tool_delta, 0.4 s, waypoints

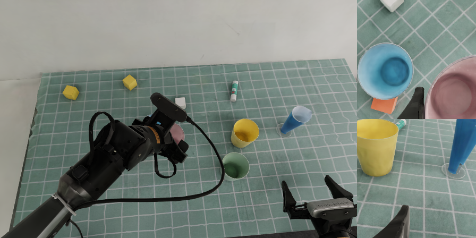R 333 594 101, -3 37 93, 98 -15 10, 100. L -22 525 200, 30 88 37, 79 -1 -61, 72. Camera 694, 0 90 44, 100 0 0

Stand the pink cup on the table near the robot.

L482590582491500519495
